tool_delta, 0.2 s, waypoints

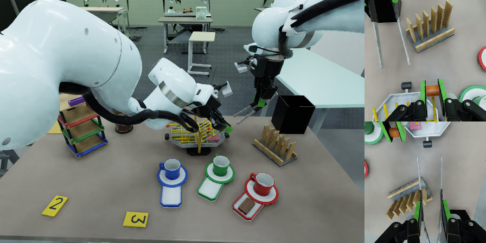R 293 374 685, -5 100 1, -5 -1 100, 37. L 169 448 617, 73 68 3, 4 0 -100, 22. Camera 563, 0 57 83, 100 -1 0

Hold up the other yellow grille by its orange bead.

R507500503500500500499 L498500455500516500478
